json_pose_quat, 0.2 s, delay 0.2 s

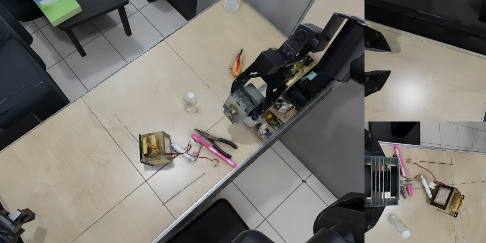R 349 -321 198, 0 57 -82, 100 -1 0, 72. L 443 361 132, 17 6 -98, 32 -95 0, 32. Camera 212 -8 904, 26 -19 -95, -59 -81 0
{"right": {"position": [0.349, -0.321, 0.198], "rotation": [0.213, -0.677, -0.672, -0.211], "gripper": 0.072}, "left": {"position": [0.443, 0.361, 0.132], "rotation": [0.014, -0.982, -0.163, -0.090], "gripper": 0.032}}

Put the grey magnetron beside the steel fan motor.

{"right": {"position": [0.361, -0.425, 0.191], "rotation": [0.218, -0.668, -0.680, -0.211], "gripper": 0.031}}
